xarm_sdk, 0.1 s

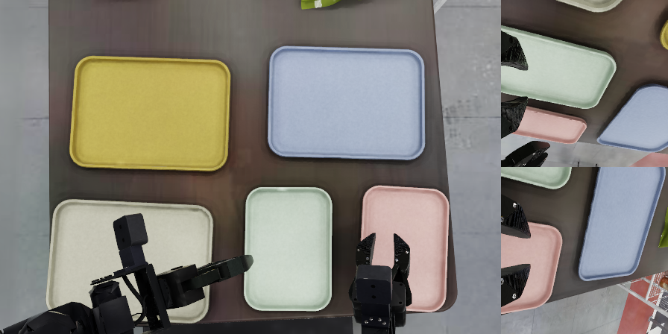R 259 -251 -62, 68 -28 -68, -6 -94 33, 32. L 229 2 -49, 20 -72 -67, 17 -64 75, 33. Camera 300 -8 851, 10 -1 -99, -4 -100 1
right.set_servo_cartesian([258.6, -251.2, -62.1, 153.9, -40.8, 14.3])
right.set_gripper_position(294)
left.set_servo_cartesian([229.1, 1.9, -49.0, 131.7, -0.3, 15.5])
left.set_gripper_position(299)

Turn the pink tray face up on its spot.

right.set_servo_cartesian([259.6, -258.9, -44.9, 153.7, -40.9, 14.6])
right.set_gripper_position(307)
left.set_servo_cartesian([229.1, 1.9, -48.9, 131.8, -0.2, 15.5])
left.set_gripper_position(307)
